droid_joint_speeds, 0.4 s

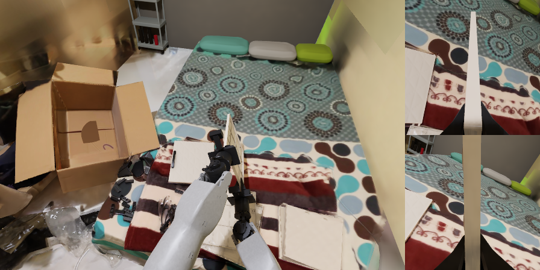R joints 8 -3 17 78 22 8 -28, 574 -123 212, 99 -9 -4, -7 -91 42, 12. L joints 8 4 -30 -96 46 28 -33, 633 -58 361, 82 -29 -49, -7 -91 42, 12. Torso joints -434. Base. Camera 159 63 986, 66 -3 -75, -3 -100 1

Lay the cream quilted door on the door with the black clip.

[0.00, -0.01, 0.01, 0.01, -0.04, -0.07, -0.01, 1.00, 0.01, -0.01, 0.01, -0.02, 0.01, -0.04, -0.02, 0.47, 0.000, 0.000, 0.000, 0.000]
